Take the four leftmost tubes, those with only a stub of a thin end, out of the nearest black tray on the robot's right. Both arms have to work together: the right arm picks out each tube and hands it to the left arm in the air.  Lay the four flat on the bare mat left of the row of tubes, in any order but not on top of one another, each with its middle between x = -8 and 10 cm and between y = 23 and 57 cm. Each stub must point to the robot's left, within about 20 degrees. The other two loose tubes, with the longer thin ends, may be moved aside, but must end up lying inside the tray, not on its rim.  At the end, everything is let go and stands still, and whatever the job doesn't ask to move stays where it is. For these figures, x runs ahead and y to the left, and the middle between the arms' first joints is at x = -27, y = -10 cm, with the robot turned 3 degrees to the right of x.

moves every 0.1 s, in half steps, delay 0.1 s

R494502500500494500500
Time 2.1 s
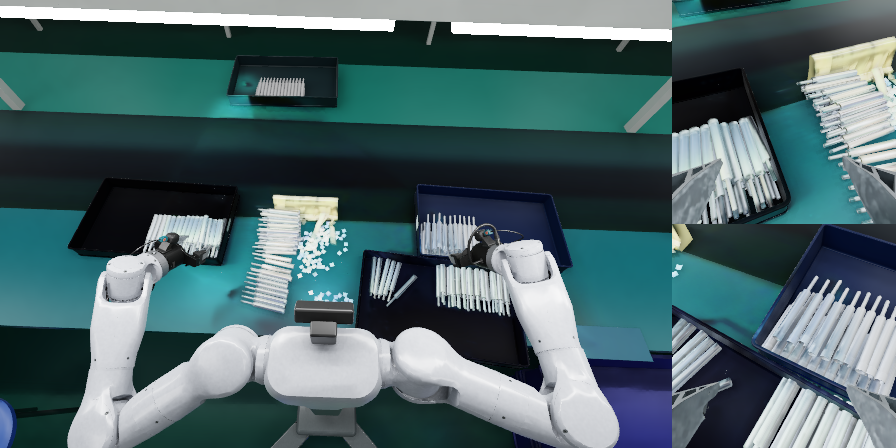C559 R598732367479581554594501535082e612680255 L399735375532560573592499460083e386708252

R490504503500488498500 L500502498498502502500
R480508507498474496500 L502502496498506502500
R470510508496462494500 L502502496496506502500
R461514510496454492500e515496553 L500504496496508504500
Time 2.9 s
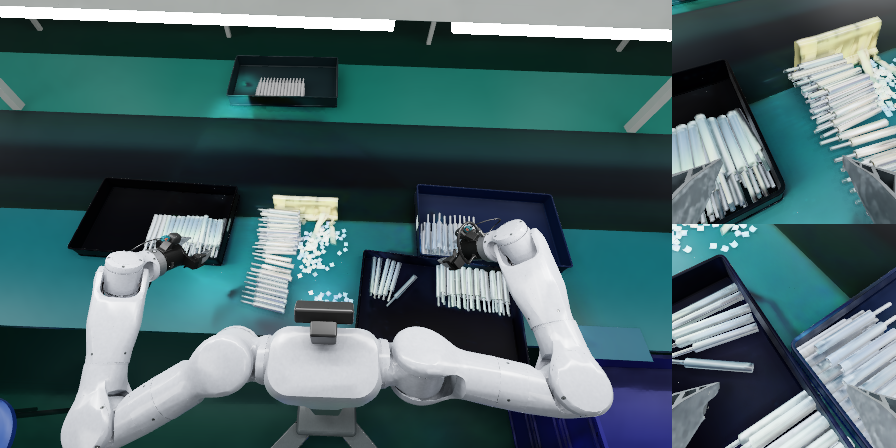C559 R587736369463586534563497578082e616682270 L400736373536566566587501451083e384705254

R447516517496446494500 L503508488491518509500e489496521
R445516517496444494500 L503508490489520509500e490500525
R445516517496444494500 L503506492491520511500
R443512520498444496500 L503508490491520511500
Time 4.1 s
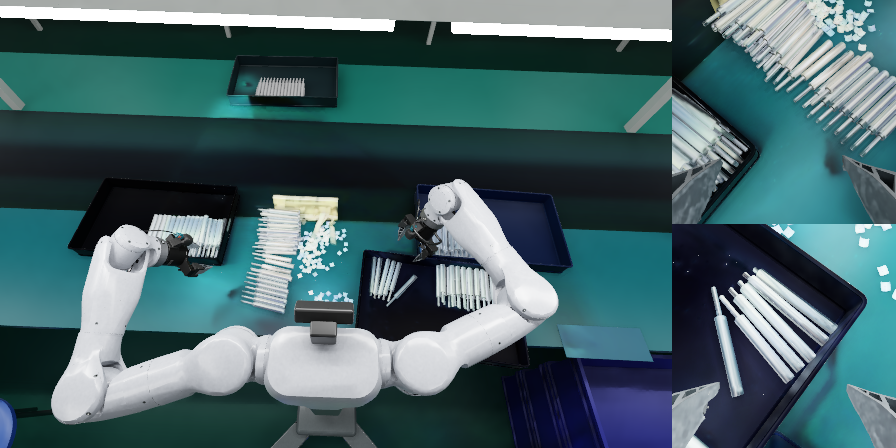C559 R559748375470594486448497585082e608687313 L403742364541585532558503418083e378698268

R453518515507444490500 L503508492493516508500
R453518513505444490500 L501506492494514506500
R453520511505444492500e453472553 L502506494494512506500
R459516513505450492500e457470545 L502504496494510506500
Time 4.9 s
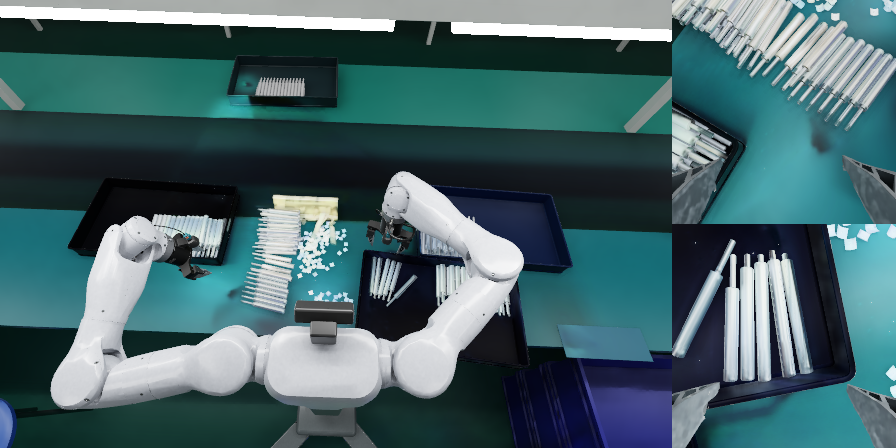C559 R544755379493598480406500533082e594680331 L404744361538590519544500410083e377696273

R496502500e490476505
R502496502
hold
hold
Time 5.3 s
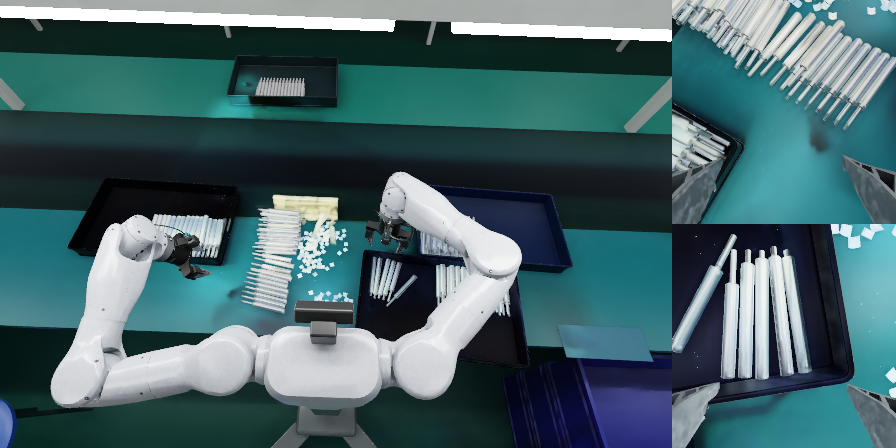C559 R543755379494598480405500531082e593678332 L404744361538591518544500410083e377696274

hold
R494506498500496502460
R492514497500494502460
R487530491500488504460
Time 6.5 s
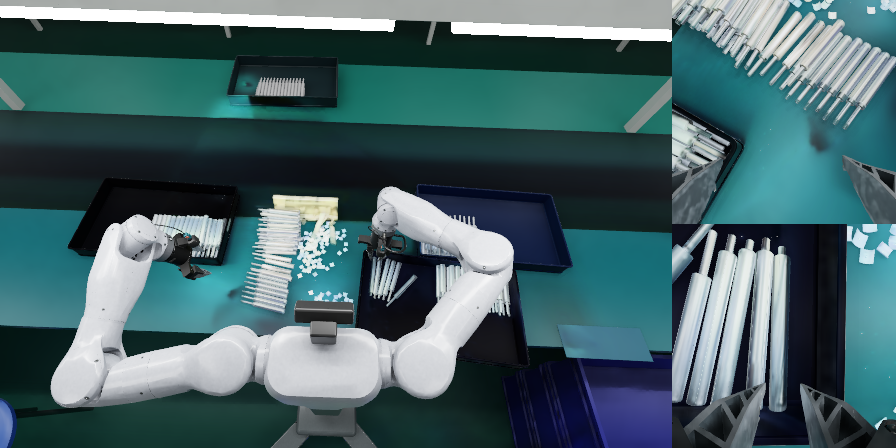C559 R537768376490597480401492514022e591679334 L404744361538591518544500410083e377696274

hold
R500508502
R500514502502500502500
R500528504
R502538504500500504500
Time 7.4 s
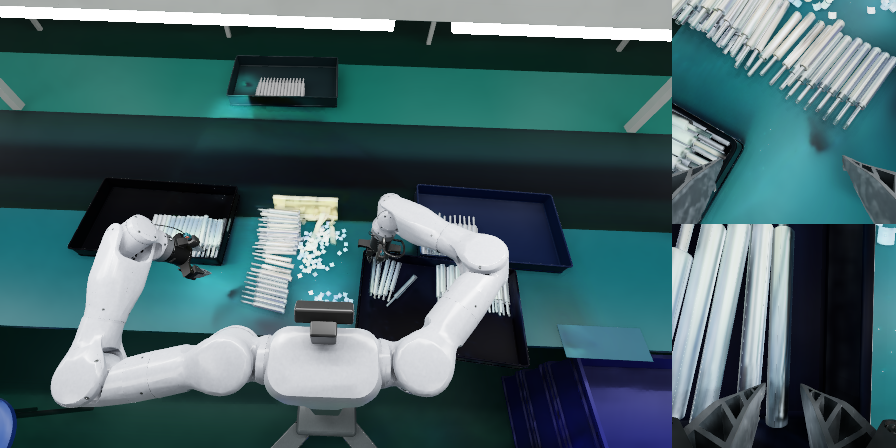C559 R537777376488597481401490513022e590684334 L404744361538591518544500410083e377696274

R502514500
R502510502
R502506502500500500478
R502504502500500500478
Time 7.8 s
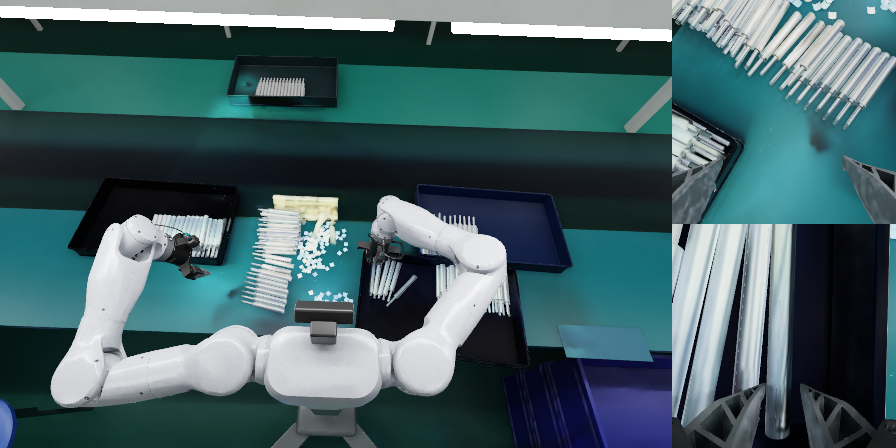C559 R537779376488597480401490513019e590685335 L404744361538591518544500410083e377696274

R502502502500500500485
R502502502500502500485
R502502502500502500485
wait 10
R502492500 L510500499
R502480500 L522502501
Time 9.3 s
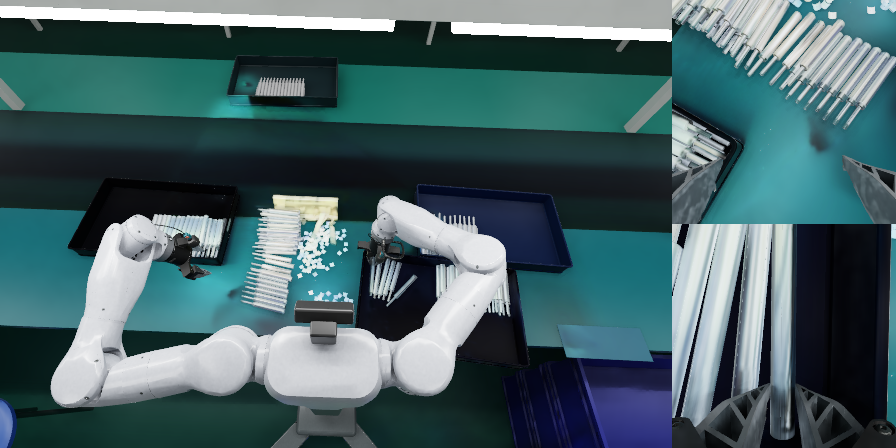C559 R537779376487597480401490513015e590685335 L404744361538591518544500410083e377696274

R502448496 L548502501500504502460
R500424494 L566502502500506504460
R488418495502508502490 L584502501500510504468
R476424494502518502490 L594504500498510504487
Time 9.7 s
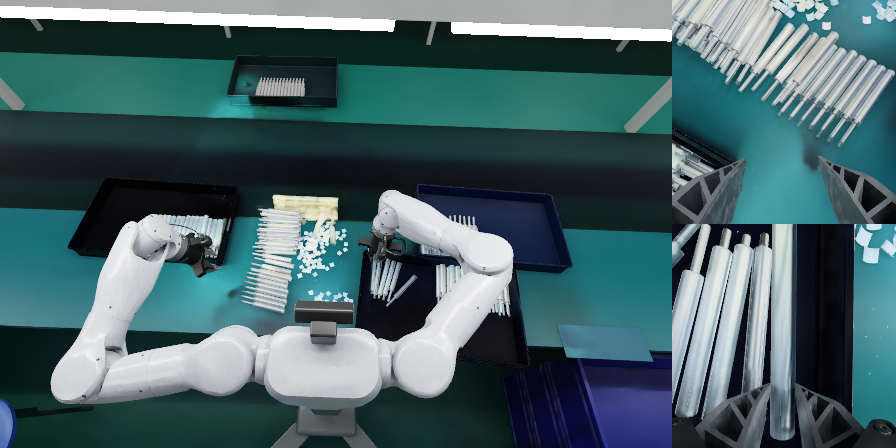C559 R536769375487597479402490515015e592681333 L414745362537591517542500409045e377695276

R453450491502534506490 L598504500498510504500
R437472490503546510490 L596502500498512504500
R429486486501552512490 L596502498498512504500
R425488487501554510490 L596504500498510504500
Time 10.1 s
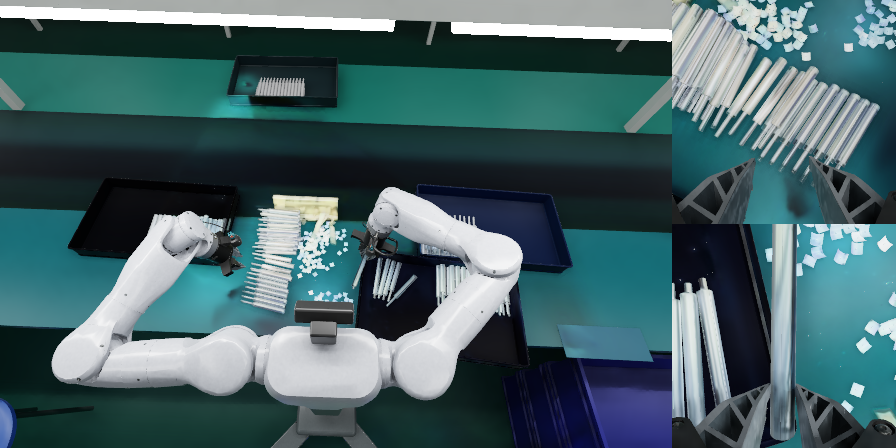C559 R526760373477596486411485542015e593677331 L433745362536592514536500407037e376691285

R425490485501554510490 L596504498498510504500
R425490483501554512490 L596506498498510506500
R425492483501554512490 L596506498498512506500
R425494481499554512490 L594506498498512506500
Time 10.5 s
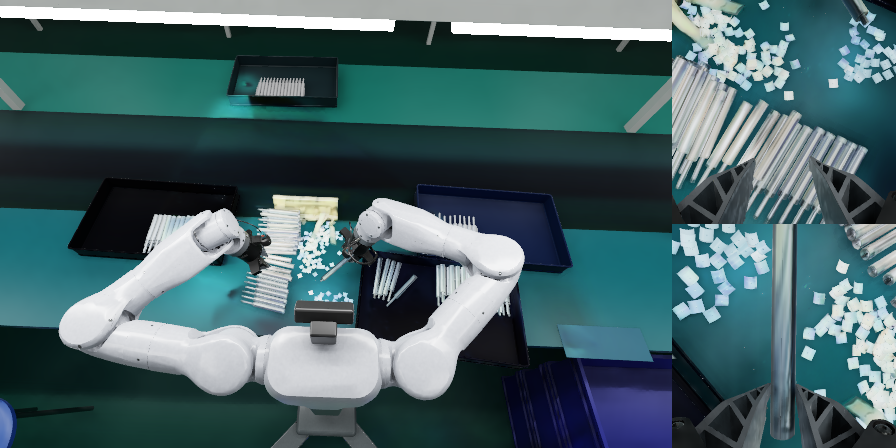C559 R510759372466594499438478575015e593677331 L453746363534593511531500405037e379684299

R425494481499552510490 L586504499498510504500
R427494479499550510490 L578504497498510504500e539454572
R443496480499534508490 L552504499500506504500e531458550
R461500482498520506490 L530502502
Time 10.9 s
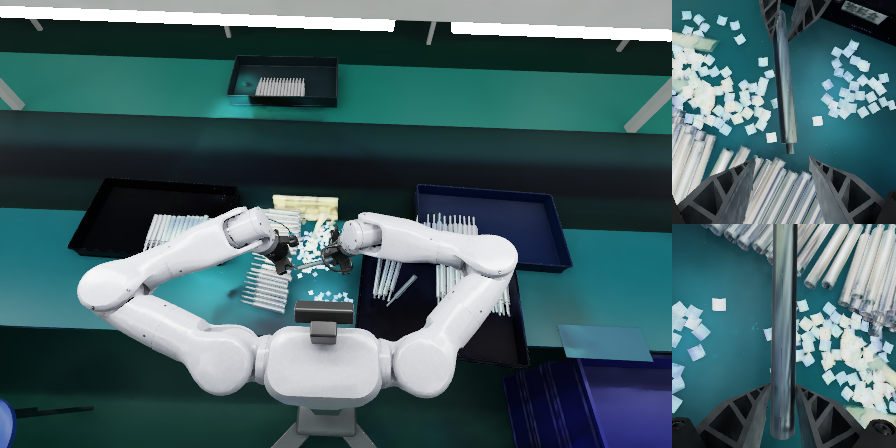C559 R496757370462591514474475593015e592681333 L470747363533594508526499403037e385677314

R479498491500510504490 L514500501
R491500491 L504500500
R498498496
R498498498
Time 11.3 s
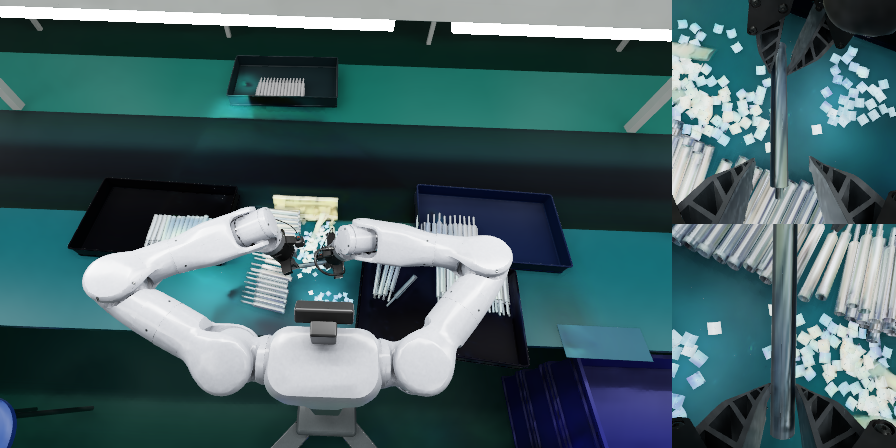C559 R493757368461591517481474595015e591684334 L473747363532594508524500403037e387675318

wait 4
L502508502
L504516502500502500500
L510530503
L514544505498502502500e522480527
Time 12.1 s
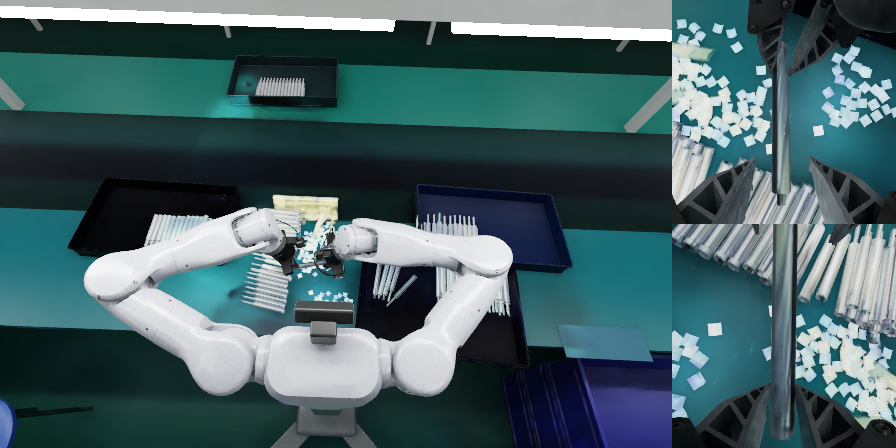C559 R493757368461590517481474595015e591684334 L473749363532594509524501403037e388675319

L512538501e521474523
L502526504
L502512502500500500464
L502506498500500500464
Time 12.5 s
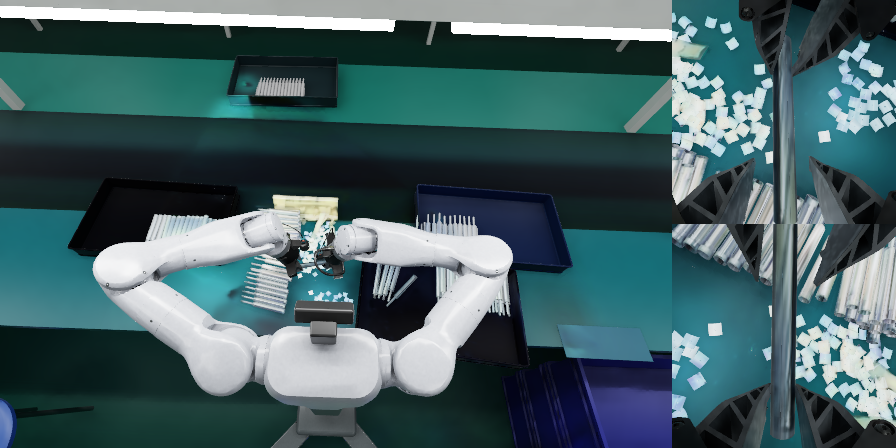C559 R493757368461590516481474595015e591684334 L475755364531595508524500403030e391672322

L500502500500500500478e508478501
L500502500500502500486e508478501
L498500500500502502486
L500500500500500500486
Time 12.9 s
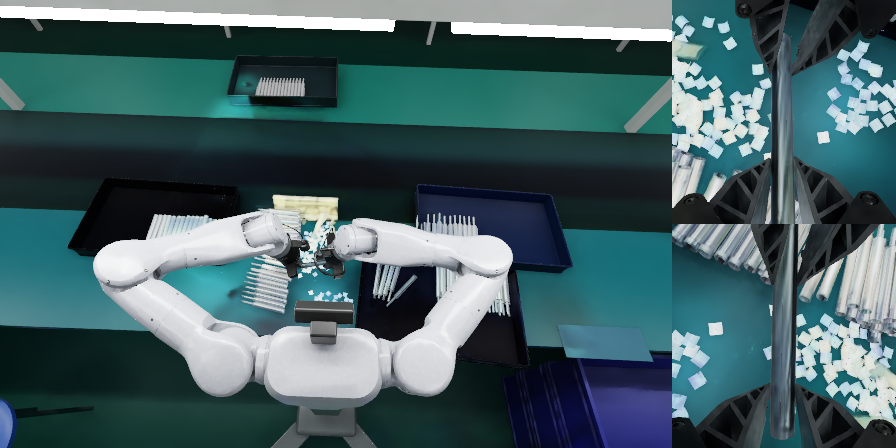C559 R493757368461591516481475595015e591684334 L475756364531595507523500403015e392670323

hold
hold
hold
R500500500500500500514
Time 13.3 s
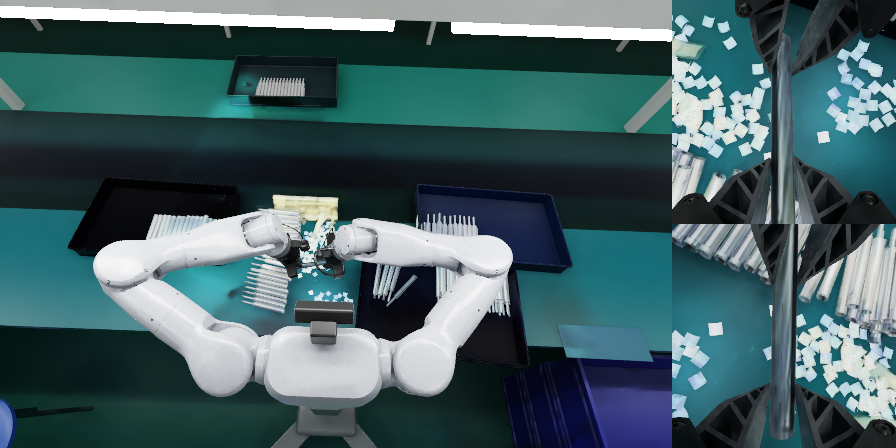C559 R493757368461591516481475595015e591684334 L475756364532595507523500403015e391670323

R500498500500500500509
R508494500500500500507 L488502497
R516490499 L478504495e495480482
R536486502500492496500e517466481 L449508491e479484459
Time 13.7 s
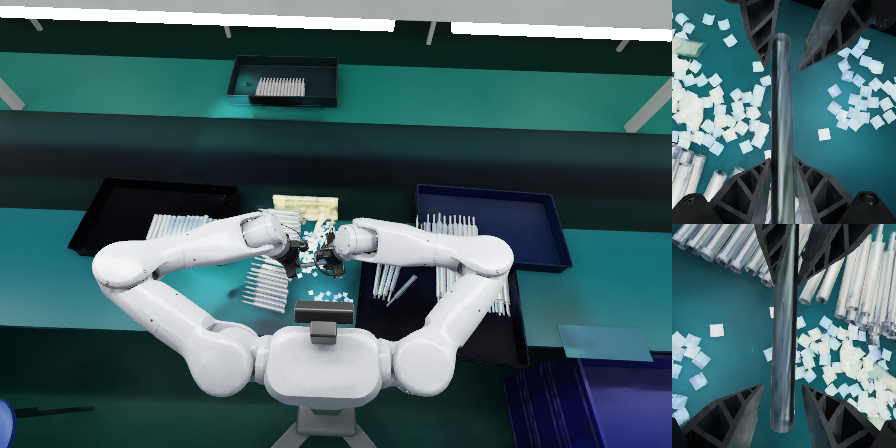C559 R493756368460590516480474595024e591683333 L474756364532595507523500403015e390670321

R553484507500482494500e520458475 L423510489500502500490
R571490518499468488500 L399510488500504496490
R580500523497456486500 L385512491501508492490
R584506525497452484500 L377512496501506490490
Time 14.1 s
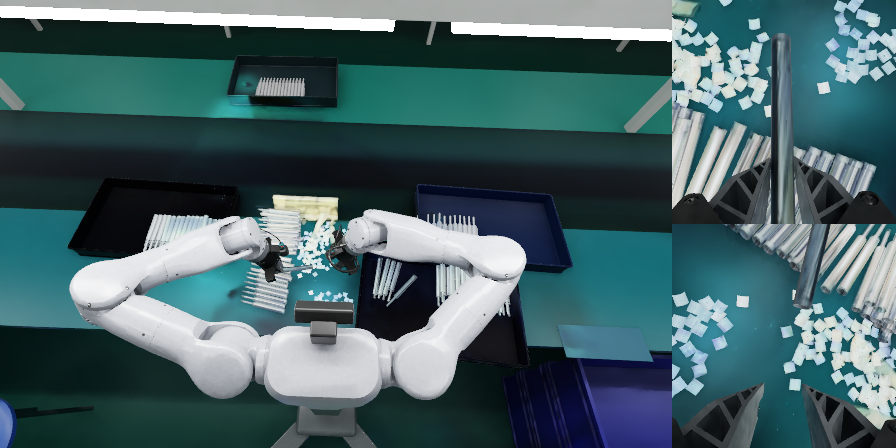C559 R503754367462592506459478588024e594677330 L457759361533594506518500402015e383673308

R582508525497450484500 L376510498499506490490
R580508523497448484500 L378510502501506490490
R577510521497448482500 L376510502501506490490
R577510519497448482500 L378512500501506488490
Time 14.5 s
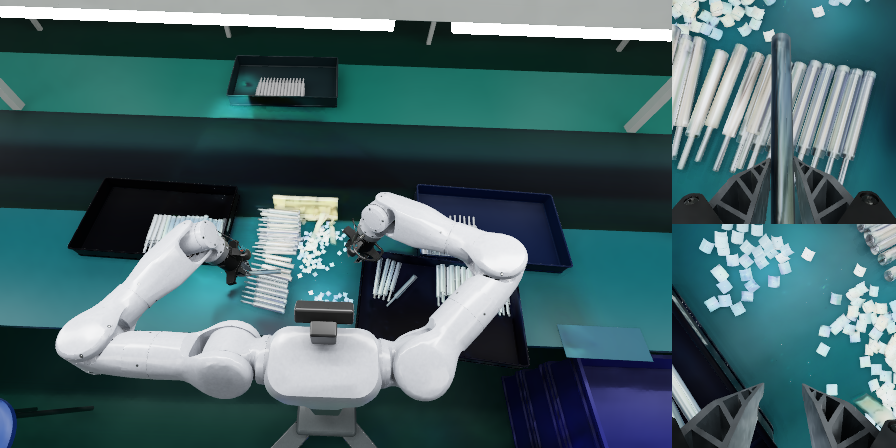C559 R518755371473596490425486565024e593674330 L431761360538593503509499400015e377690289

R577510519497448484500 L376510502503506490490
R575514519497450484500 L378518500501504492490
R573520517497452484500 L382522499500504492490e498484500
R559540510497468490500 L398534498e495468512
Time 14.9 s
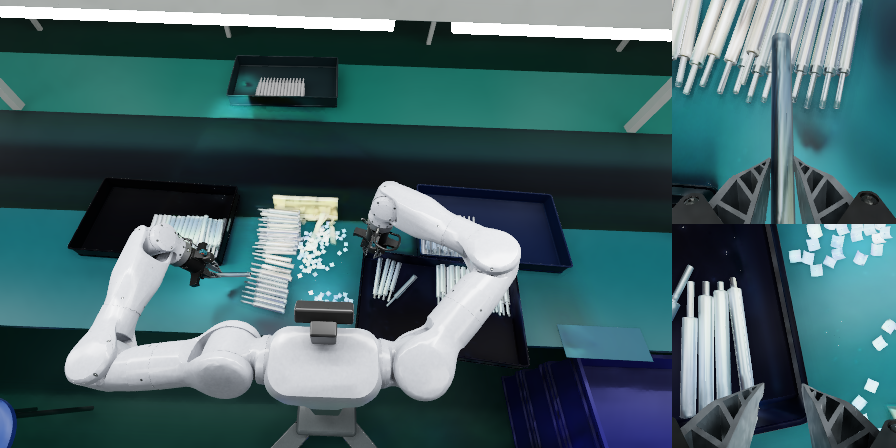C559 R533757374490598481405496530024e591673332 L406764360545589501502501400015e377700283

R546558505498484494500e494504506 L408544498
R532554500498496496500e494500504 L439538494
R524538502 L460526495
R510520503 L482512497
